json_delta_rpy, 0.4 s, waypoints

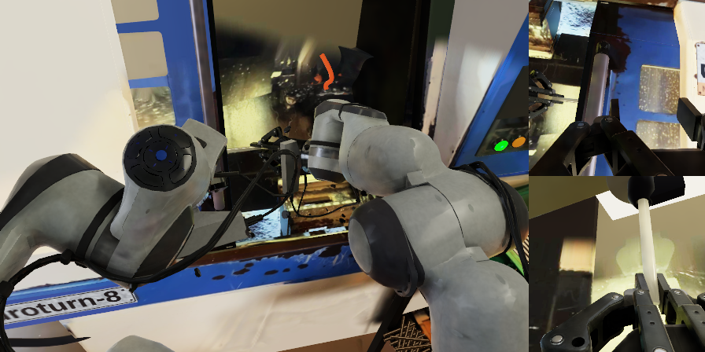R 665 248 258, 31 91 -29, 37 16 91, 13. L 306 287 439, 54 22 -81, -48 87 -8, 56. Camera -122 53 966, 69 15 -71, 21 -98 0

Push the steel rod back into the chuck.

{"right": {"position": {"x": -9.1, "y": 26.6, "z": -1.7}, "rotation": {"roll": 0.7, "pitch": 0.5, "yaw": 2.1}, "grip": 0.00}, "left": {"position": {"x": 0.2, "y": -0.2, "z": 0.2}, "rotation": {"roll": 0.0, "pitch": 0.0, "yaw": 0.1}, "grip": 0.62}}
